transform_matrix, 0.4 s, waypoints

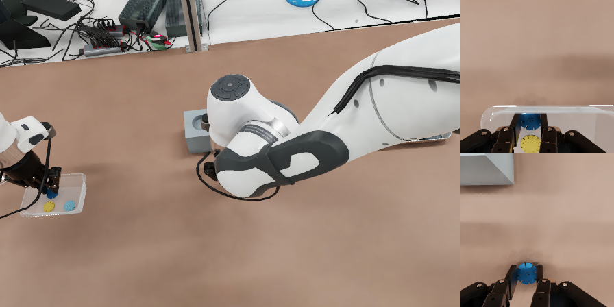R 448 -57 24, -1 3 -100, 2 -100 -3, 28. L 491 423 24, -1 0 -100, -8 -100 0, 27. Camera 57 -42 799, 52 -2 -85, -11 -99 -4
right matrix: 1.000 0.020 -0.013 0.448 0.020 -0.999 0.032 -0.057 -0.013 -0.032 -0.999 0.024; gripper: 0.028
left matrix: 0.997 -0.075 -0.008 0.491 -0.075 -0.997 -0.004 0.423 -0.008 0.004 -1.000 0.024; gripper: 0.027

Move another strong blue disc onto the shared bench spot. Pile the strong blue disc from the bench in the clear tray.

right matrix: 1.000 0.016 -0.003 0.451 0.016 -1.000 0.025 -0.054 -0.002 -0.025 -1.000 0.022
left matrix: 0.996 -0.085 -0.002 0.488 -0.085 -0.996 -0.006 0.425 -0.002 0.006 -1.000 0.026; gripper: 0.009
